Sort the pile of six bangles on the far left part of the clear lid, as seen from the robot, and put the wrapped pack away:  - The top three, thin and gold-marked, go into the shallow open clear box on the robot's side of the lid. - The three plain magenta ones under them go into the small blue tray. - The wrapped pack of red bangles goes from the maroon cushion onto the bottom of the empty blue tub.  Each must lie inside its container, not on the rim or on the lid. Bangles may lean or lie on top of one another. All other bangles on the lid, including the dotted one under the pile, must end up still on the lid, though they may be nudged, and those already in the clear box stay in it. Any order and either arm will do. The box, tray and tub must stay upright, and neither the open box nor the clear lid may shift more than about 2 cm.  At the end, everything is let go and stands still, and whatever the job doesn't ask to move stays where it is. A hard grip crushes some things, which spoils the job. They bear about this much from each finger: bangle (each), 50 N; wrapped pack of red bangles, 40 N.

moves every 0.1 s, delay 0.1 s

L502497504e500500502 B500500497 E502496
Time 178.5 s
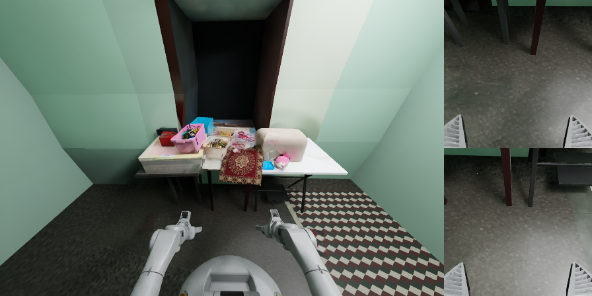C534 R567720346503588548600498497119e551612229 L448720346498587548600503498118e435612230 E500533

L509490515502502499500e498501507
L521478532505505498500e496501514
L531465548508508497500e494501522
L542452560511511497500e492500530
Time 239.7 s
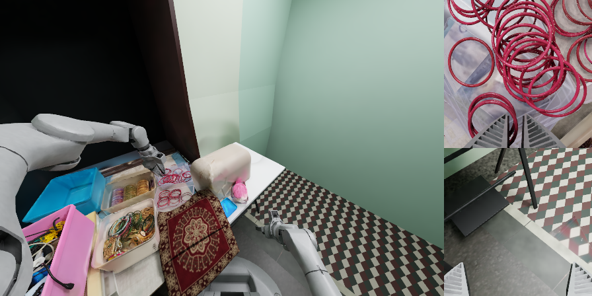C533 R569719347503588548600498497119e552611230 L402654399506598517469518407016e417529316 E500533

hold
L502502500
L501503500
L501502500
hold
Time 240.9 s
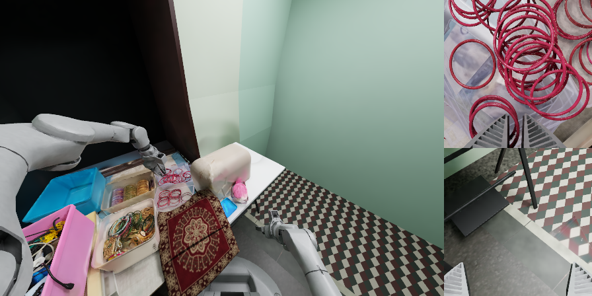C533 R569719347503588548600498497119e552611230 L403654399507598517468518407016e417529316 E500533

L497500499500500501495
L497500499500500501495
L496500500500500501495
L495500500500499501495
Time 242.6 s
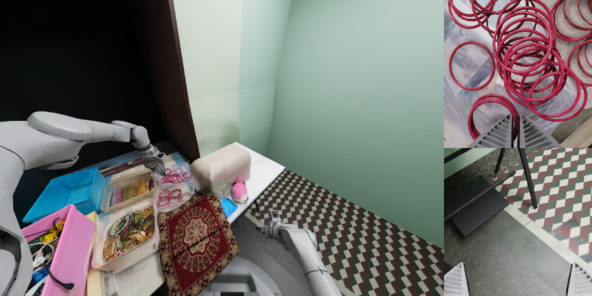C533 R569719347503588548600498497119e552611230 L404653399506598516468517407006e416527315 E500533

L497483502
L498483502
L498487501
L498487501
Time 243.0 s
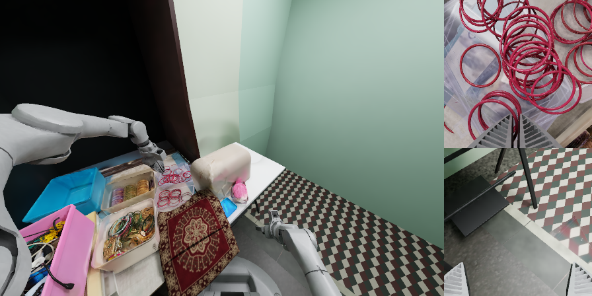C533 R569719347503588548600498497119e552611230 L404647399506598516468518407006e414523314 E500533

L497485500
L498484501
L498483501
L498484501
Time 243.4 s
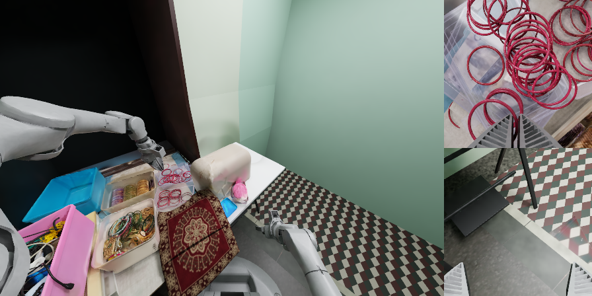C533 R569719347503588548600498497119e552611230 L404642399506598516468517407006e413519313 E500533

L497487501
L497493501
L498498500
hold
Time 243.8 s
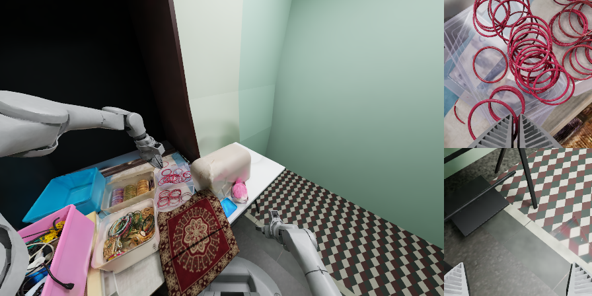C533 R569719347503588548600498497119e552611230 L404638399506598517468518407006e412517312 E500533

L498499500
L498499501
L498499501
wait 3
L500506500
L500512500
L501515500
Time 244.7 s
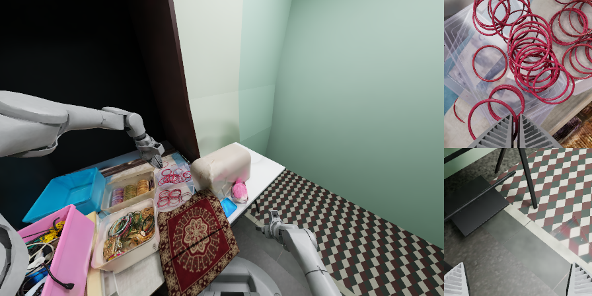C533 R569719347503588548600498497119e552611230 L403639399506598517469518407006e412517312 E500533

L503514500
L503513500
L503512500
L504511501
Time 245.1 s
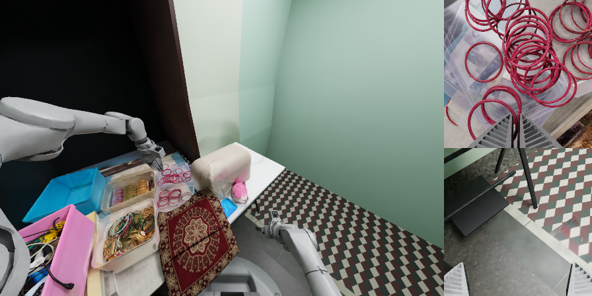C533 R569719347503588548600498497119e552611230 L403644399505598517469517406006e413520313 E500533

L504510501
L504509501
L504508500
L505507501
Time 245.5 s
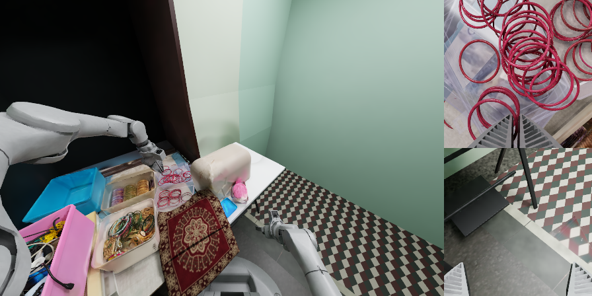C533 R569719347503588548600498497119e552611230 L402648399505598517469517406006e414522314 E500533

L505506501
L505506501
L504506501
L504505501
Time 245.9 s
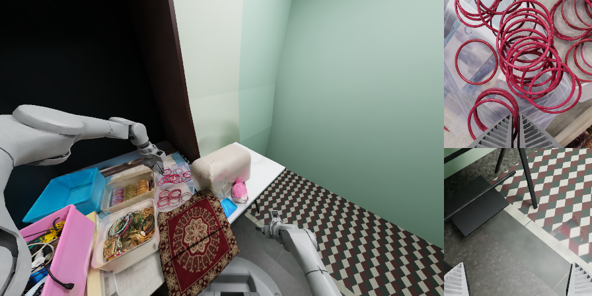C533 R569719347503588548600498497119e552611230 L402650399505599517469517406006e414524314 E500533

L505505501
L505504501
L505504501
L505503501
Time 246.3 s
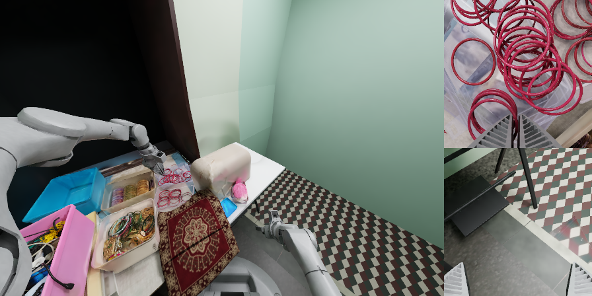C533 R569719347503588548600498497119e552611230 L402652398505599516469517406006e415525315 E500533

L505502501500501499514
L505501502500501499513
L505501501500501499509
L505501499
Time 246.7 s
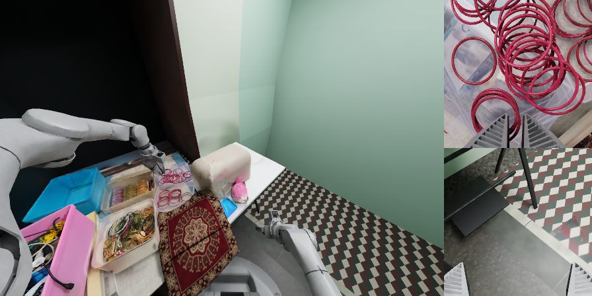C533 R569719347503588548600498497119e552611230 L402652399505598517469517407016e415526315 E500533

L505500499
L503500500
hold
hold
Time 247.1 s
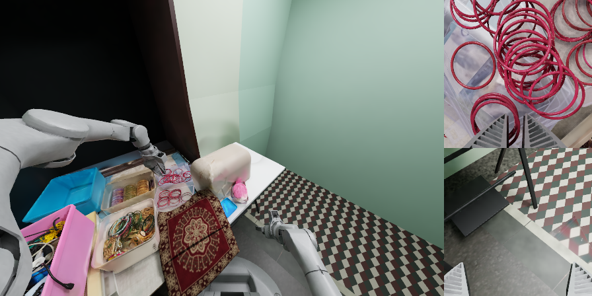C533 R569719347503588548600498497119e552611230 L403652399506598516468517407017e416526315 E500533

L500501501
hold
L500503500
L499503500
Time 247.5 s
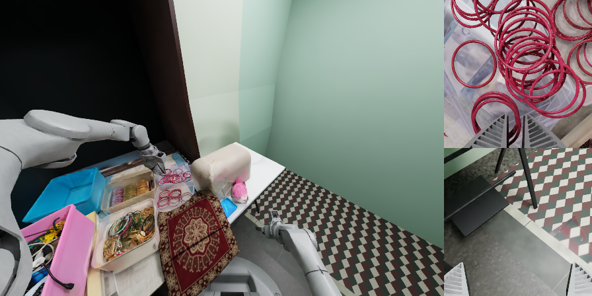C533 R569719347503588548600498497119e552611230 L403652399506598517469518407017e416527315 E500533

L499503501
L499503501
L499503500
L499503500
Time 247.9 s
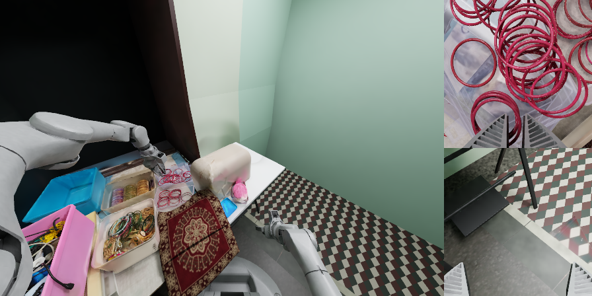C533 R569719347503588548600498497119e552611230 L403653399506598517469518407017e417528316 E500533

L499503500
L499503500
hold
hold
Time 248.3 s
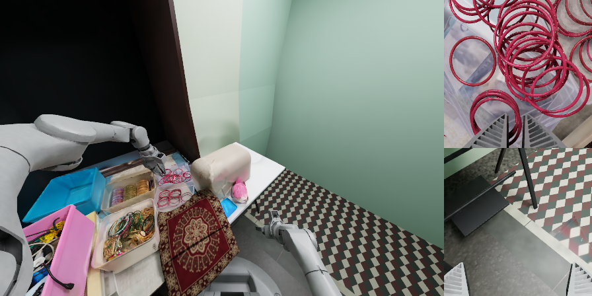C533 R569719347503588548600498497119e552611230 L402654400506598517469518407017e417529316 E500533

hold
hold
L500500499500500500495
L500500499500500500495
L499500500500500500495
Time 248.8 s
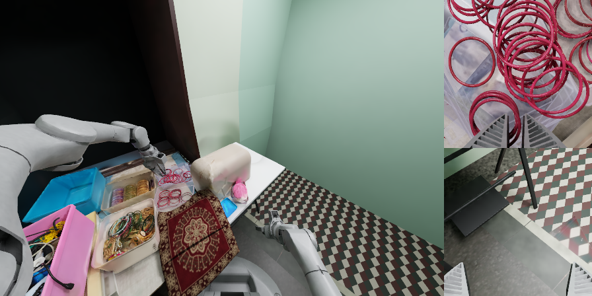C533 R569719347503588548600498497119e552611230 L403654399506598516468518407015e417529316 E500533

L497500501500500500495
L500500500500500500495
hold
L499499501
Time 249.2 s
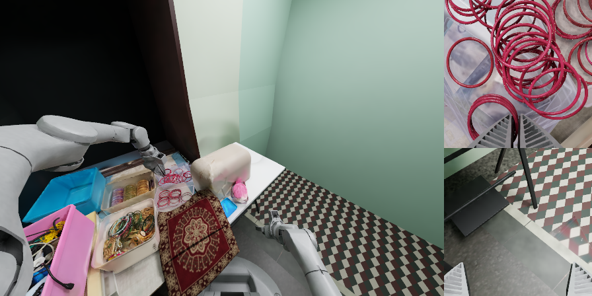C533 R569719347503588548600498497119e552611230 L403654399506598516468517407006e418530316 E500533

L497499501
L498500501
hold
hold
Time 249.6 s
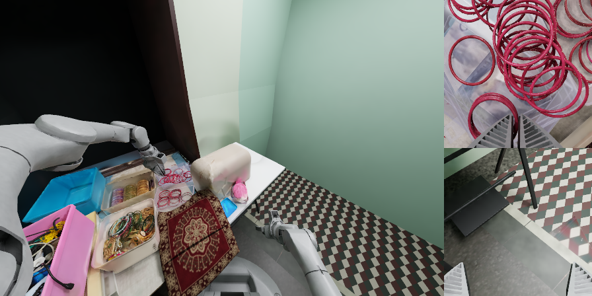C533 R569719347503588548600498497119e552611230 L403654399506598517469518407006e417529316 E500533

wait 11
L500494500
L500488500
L498483501
L497482500
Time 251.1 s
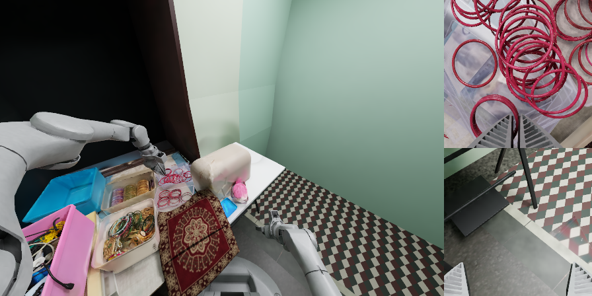C533 R569719347503588548600498497119e552611230 L404652399507598517468518407006e416527316 E500533

L497483500
L497486500
L497486499
L497485499
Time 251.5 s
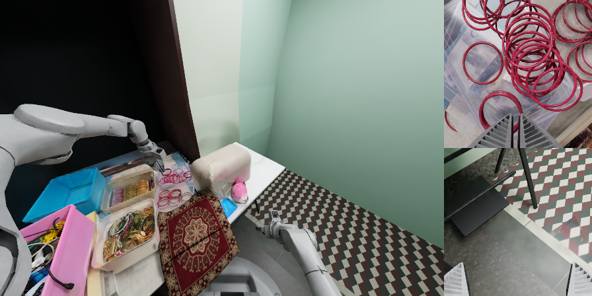C533 R569719347503588548600498497119e552611230 L404646400507598517468518407006e415523314 E500533

L497483500
L497484500
L498484499
L498487499
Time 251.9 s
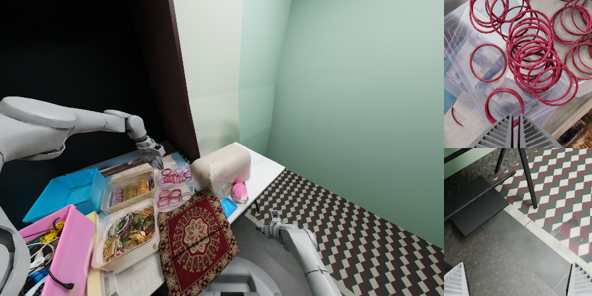C533 R569719347503588548600498497119e552611230 L403641400506598517468518407006e413519313 E500533

L497492500
L497497499
L498498499
L498499499
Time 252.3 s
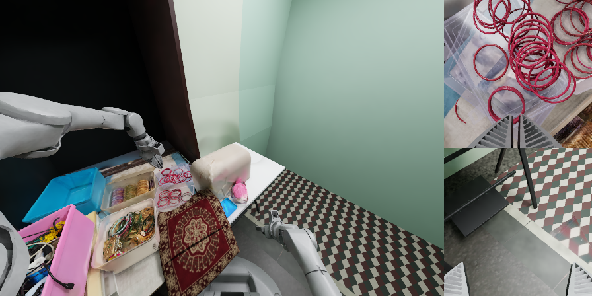C533 R569719347503588548600498497119e552611230 L403638400506598517468518407006e413518312 E500533

L498499499
L498499499
hold
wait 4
L501506500500500500512
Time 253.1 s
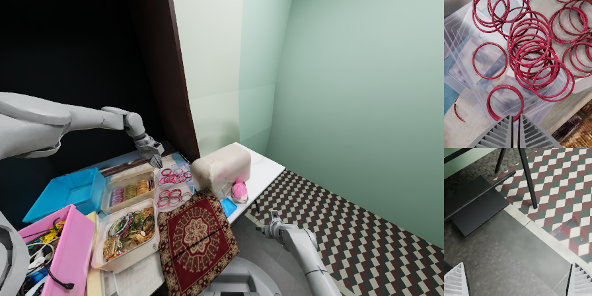C533 R569719347503588548600498497119e552611230 L403638399506598517468518407006e413518312 E500533

L501512500500500500512
L501515500500500500508
L502515500
L503511501
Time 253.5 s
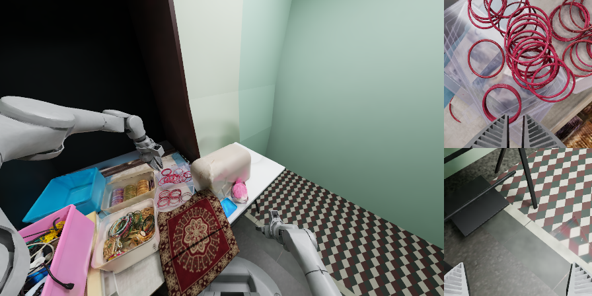C533 R569719347503588548600498497119e552611230 L402642399505598516469517407016e413520313 E500533

L503510501
L503510501
L503511501
L503510501
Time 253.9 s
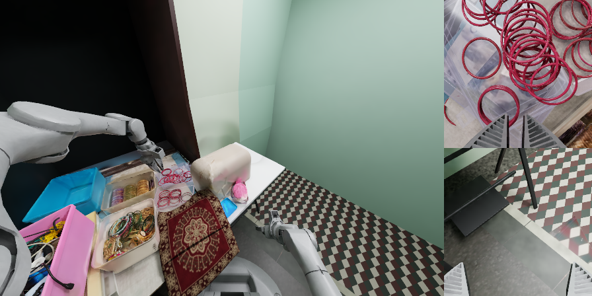C533 R569719347503588548600498497119e552611230 L402645399505599516469517407016e414522314 E500533

L504509501
L504508501
L504507501
L504507501
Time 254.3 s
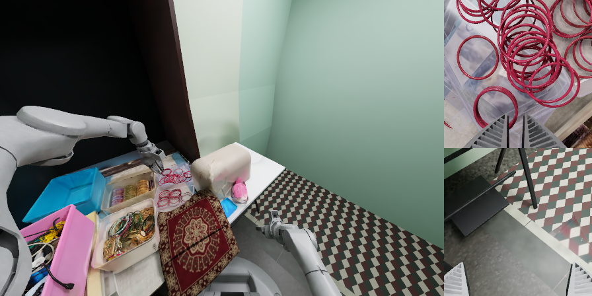C533 R569719347503588548600498497119e552611230 L401648399505599516469517407016e415525315 E500533

L504506502
L504504502
L504504501
L504504501
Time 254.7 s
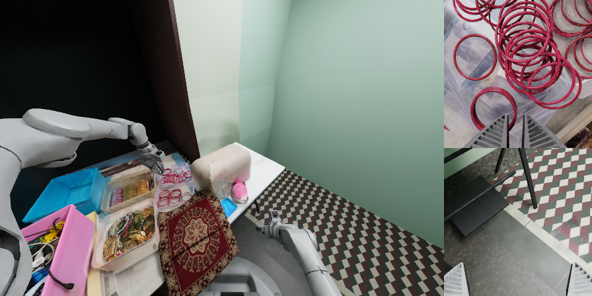C533 R569719347503588548600498497119e552611230 L401650399505599516469517407016e416526315 E500533

L504504501
L503504501
L503504502
L504504502
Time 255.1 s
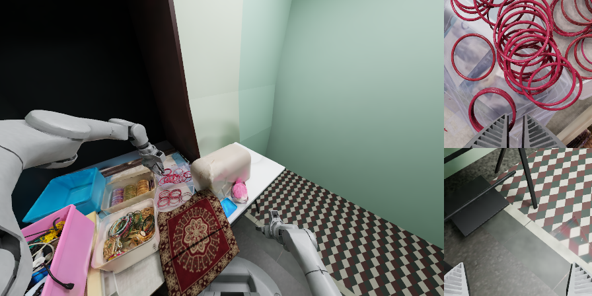C533 R569719347503588548600498497119e552611230 L401651399505599516469517407016e416527315 E500533

L504504501
L504504502
L504504502
L504504501
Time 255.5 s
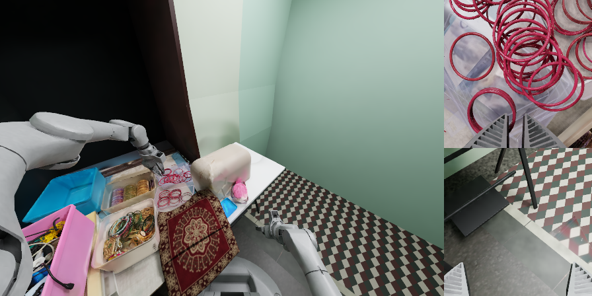C533 R569719347503588548600498497119e552611230 L401652399505599516469517407016e417528316 E500533

L504503501
L504503501
L504503502
L504504501
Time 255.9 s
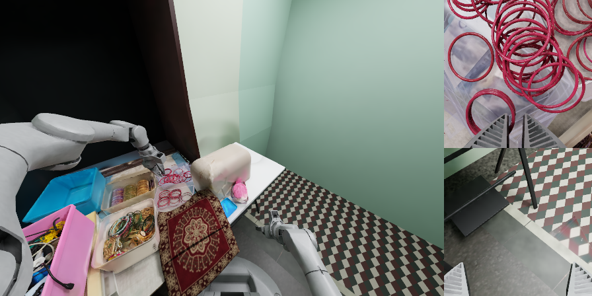C533 R569719347503588548600498497119e552611230 L401653399505599516469517407016e417529316 E500533

L504503501
L503502501
L503502501
L504501501
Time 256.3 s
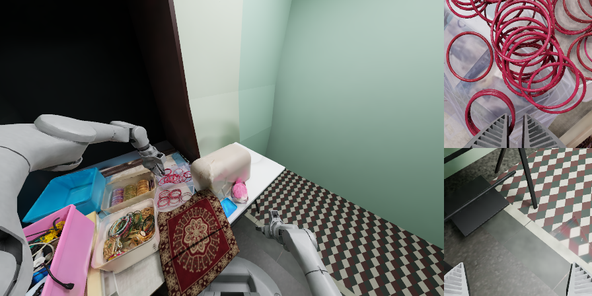C533 R569719347503588548600498497119e552611230 L401654399505599516469517407016e417529316 E500533

L504501501
L504501501
L503501501
L502501501
hold
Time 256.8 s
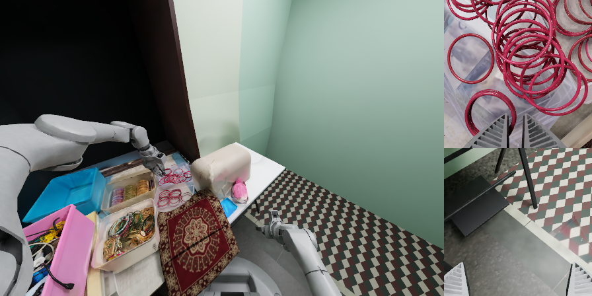C533 R569719347503588548600498497119e552611230 L402654399506598517469518407017e417529316 E500533

hold
hold
L501500499
L502500499
L502500500
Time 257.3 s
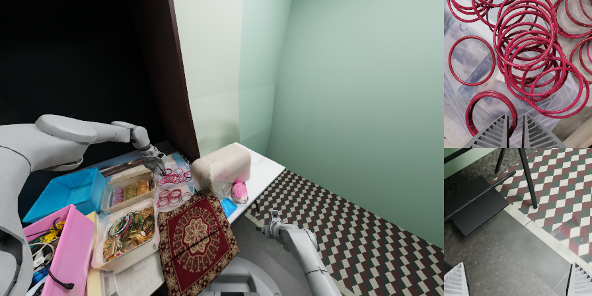C533 R569719347503588548600498497119e552611230 L403654399506598517468518407017e417529316 E500533

hold
L500500500
L499500500500500500495
L499500500500500500495
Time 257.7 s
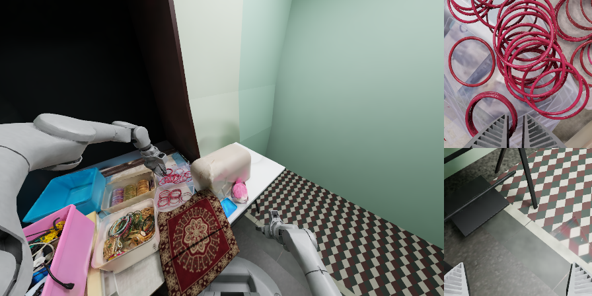C533 R569719347503588548600498497119e552611230 L404654399506598517468518407016e417529316 E500533

L498500500500500500495
L499500500500500500495
L500500500500500500495
L500499500500500500495
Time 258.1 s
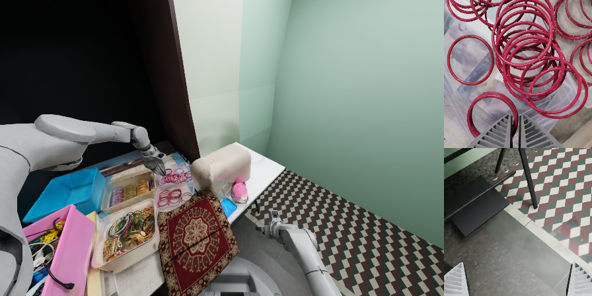C533 R569719347503588548600498497119e552611230 L404654399506598517468518407007e417529316 E500533

L500499500500500500495
L499500500500500500495
L499500500500500500495
L499500500500500500495
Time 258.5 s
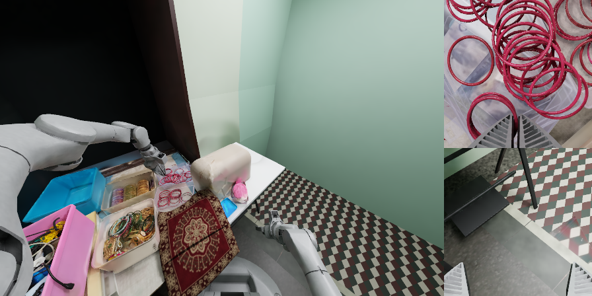C533 R569719347503588548600498497119e552611230 L404654399506598517468518407005e417529316 E500533

L501500499500500500507
hold
hold
L497500501
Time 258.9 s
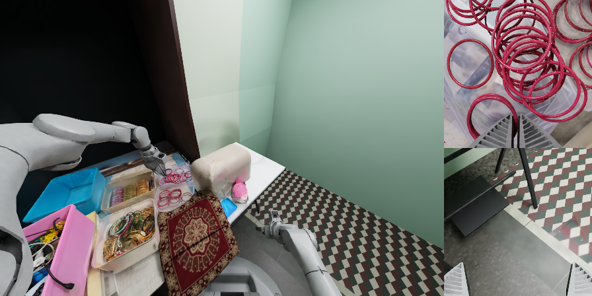C533 R569719347503588548600498497119e552611230 L405654399507598516468518407005e417529316 E500533

L498500501
hold
hold
hold
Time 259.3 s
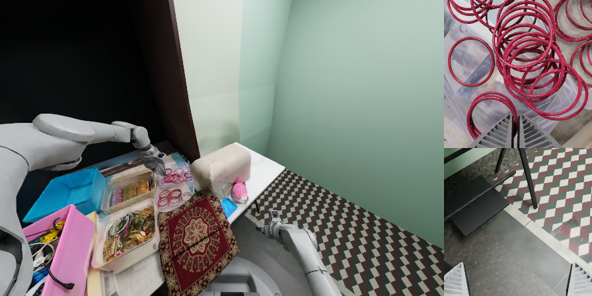C533 R569719347503588548600498497119e552611230 L404654399507598517468518407005e417529316 E500533

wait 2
L499494500
L499488500
L500484500
L500484500
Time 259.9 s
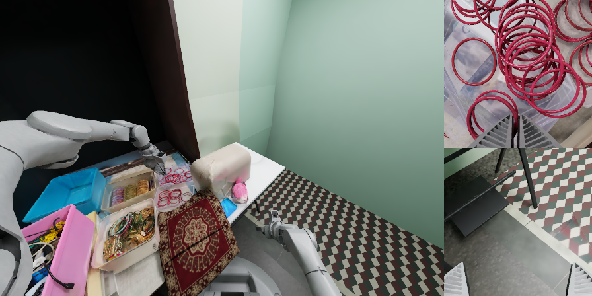C533 R569719347503588548600498497119e552611230 L404652399507598517468518407005e416527315 E500533

L499483500
L499487500
L499487500
L500486499
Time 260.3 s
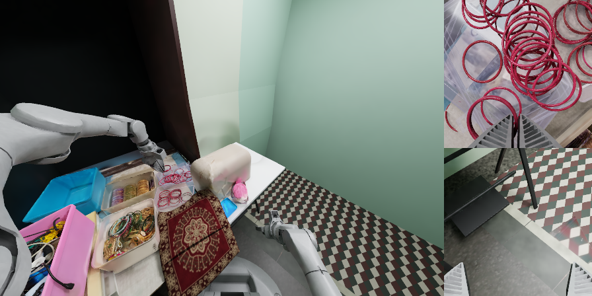C533 R569719347503588548600498497119e552611230 L404646400507598517468518407005e414522314 E500533

L500484499
L499484499
L499484500
L499487500
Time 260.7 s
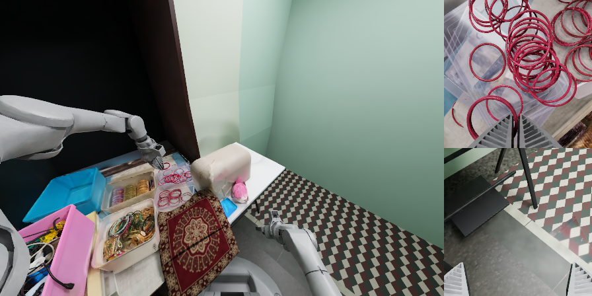C533 R569719347503588548600498497119e552611230 L404640400507598517468518407005e413519313 E500533

L500493499
L500498499
hold
hold
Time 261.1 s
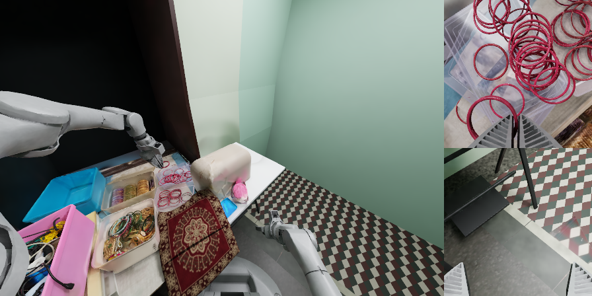C533 R569719347503588548600498497119e552611230 L404638400507598517469518407005e412517312 E500533

hold
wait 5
L502500500e499498499
L505498500500498499500e497496497
L509497499500495497500e494493494
